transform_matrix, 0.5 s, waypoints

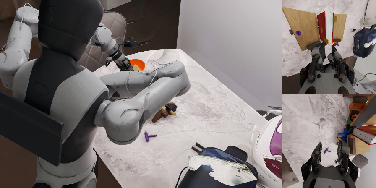R 325 -12 125, 42 4 -91, 89 -22 40, 53. L 461 8 232, 20 -54 -82, -28 -83 48, 15. Camera -613 -669 1398, 60 35 -72, 50 -87 0
right matrix: 0.184 0.891 0.416 0.325 0.974 -0.221 0.043 -0.012 0.131 0.397 -0.908 0.125; gripper: 0.053
left matrix: 0.941 -0.276 0.196 0.461 -0.131 -0.831 -0.540 0.008 0.311 0.482 -0.819 0.232; gripper: 0.015

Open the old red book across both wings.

right matrix: 0.182 0.890 0.418 0.325 0.975 -0.219 0.043 -0.012 0.130 0.400 -0.907 0.126; gripper: 0.054
left matrix: 0.940 -0.280 0.197 0.462 -0.131 -0.825 -0.550 0.002 0.317 0.491 -0.811 0.218; gripper: 0.014
